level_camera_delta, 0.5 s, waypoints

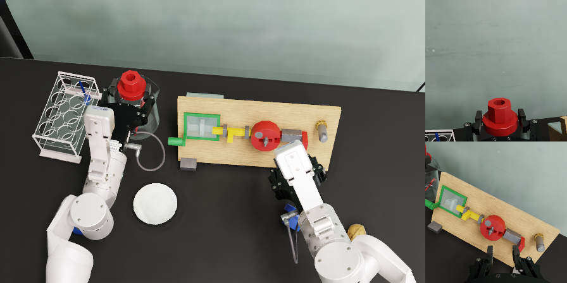R 131 841 372, -18 46 87, 91 -26 33, 29. L -155 863 531, 18 0 98, 98 0 -18, 57. Camera 1007, 0 90 44, 100 0 0

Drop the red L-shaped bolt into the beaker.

R537541521502547531499 L499500501500500500515
